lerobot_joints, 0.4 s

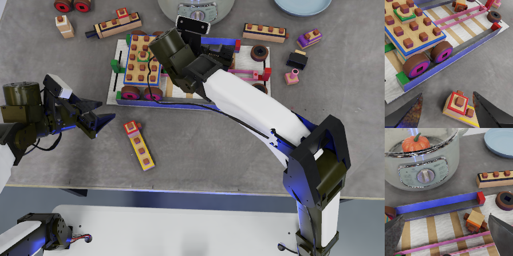R joints 44 115 98 -30 46 44, 455 -31 173, 82 -18 -55, -24 -97 -4, 87. L joints 1 65 39 -25 40 22, 286 197 132, 47 -65 -60, -65 -72 26, 51. Camera -2 -28 795, 35 2 -94, 3 -100 -1
{"right_j1.pos": 44.2, "right_j2.pos": 114.9, "right_j3.pos": 97.7, "right_j4.pos": -30.5, "right_j5.pos": 45.9, "right_j6.pos": 43.7, "right_grip.pos": 99, "left_j1.pos": 1.0, "left_j2.pos": 65.3, "left_j3.pos": 39.5, "left_j4.pos": -24.7, "left_j5.pos": 40.3, "left_j6.pos": 21.6, "left_grip.pos": 58}

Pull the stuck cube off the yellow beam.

{"right_j1.pos": 44.1, "right_j2.pos": 114.9, "right_j3.pos": 97.7, "right_j4.pos": -30.8, "right_j5.pos": 45.6, "right_j6.pos": 43.7, "right_grip.pos": 100, "left_j1.pos": -1.3, "left_j2.pos": 68.2, "left_j3.pos": 37.4, "left_j4.pos": -25.2, "left_j5.pos": 39.0, "left_j6.pos": 36.5, "left_grip.pos": 56}
